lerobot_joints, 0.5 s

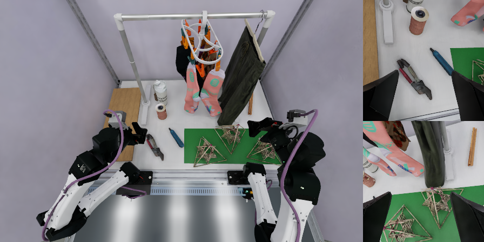R joints -9 19 57 -50 -13 15, 163 -285 334, 97 7 -21, 1 -95 -30, 86. L joints -38 25 52 -52 -22 -25, 169 240 274, 89 -22 -40, -13 -96 23, 80. Camera -122 17 865, 49 3 -87, 0 -100 -3
{"right_j1.pos": -8.8, "right_j2.pos": 19.4, "right_j3.pos": 57.2, "right_j4.pos": -49.9, "right_j5.pos": -12.6, "right_j6.pos": 14.9, "right_grip.pos": 100, "left_j1.pos": -38.2, "left_j2.pos": 25.0, "left_j3.pos": 51.7, "left_j4.pos": -52.5, "left_j5.pos": -22.4, "left_j6.pos": -25.0, "left_grip.pos": 92}

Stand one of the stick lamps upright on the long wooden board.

{"right_j1.pos": -10.7, "right_j2.pos": 21.7, "right_j3.pos": 58.3, "right_j4.pos": -47.7, "right_j5.pos": -9.9, "right_j6.pos": 13.6, "right_grip.pos": 100, "left_j1.pos": -46.1, "left_j2.pos": 25.2, "left_j3.pos": 50.7, "left_j4.pos": -52.3, "left_j5.pos": -25.7, "left_j6.pos": -26.3, "left_grip.pos": 46}
